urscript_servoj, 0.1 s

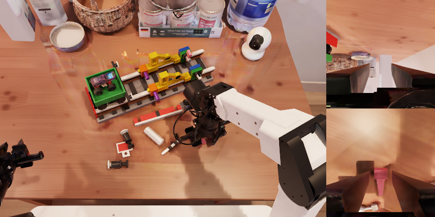R joints 28 110 72 -56 2 7, 276 -142 21, -7 -5 -100, -39 92 -2, 34. L joints 13 23 26 -39 1 -1, 205 349 150, 79 20 -58, -25 97 0, 34. Camera 3 -4 784, 45 -2 -90, 2 -100 3
servoj([0.4898, 1.9272, 1.2525, -0.9785, 0.0290, 0.1160]) # right
rq_move(157) # right
servoj([0.2204, 0.3986, 0.4566, -0.6787, 0.0120, -0.0138]) # left
rq_move(155) # left

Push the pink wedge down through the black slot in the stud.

servoj([0.4890, 1.9364, 1.2386, -0.9545, 0.0281, 0.1160]) # right
rq_move(233) # right
rq_move(157) # left
